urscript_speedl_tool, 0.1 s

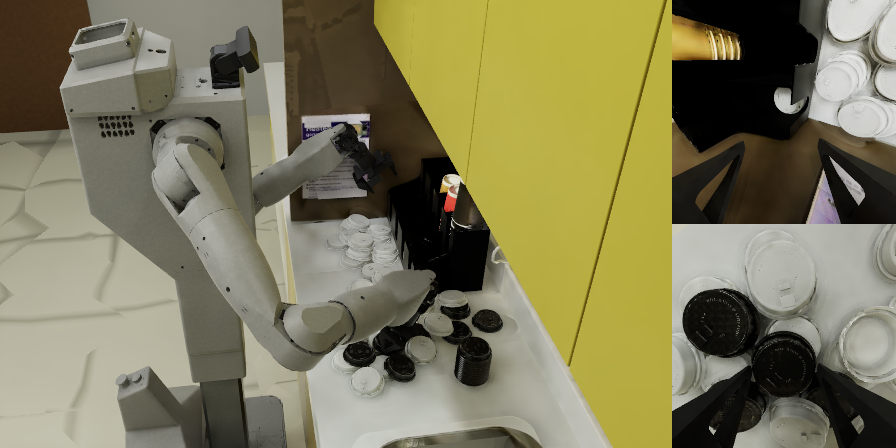R 142 1265 1326, -31 94 16, 44 -1 90, 78. L 150 1134 1890, 56 82 14, -81 58 -11, 88. Camera 1305, 0 56 83, 100 0 0

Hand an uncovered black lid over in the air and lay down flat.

speedl(in_tool([0.000, 0.000, 0.000, 0.00, 0.00, 0.00]), a=5) # right
rq_move(58) # right
speedl(in_tool([0.000, 0.000, 0.000, 0.00, 0.00, 0.00]), a=5) # left
rq_move(0) # left
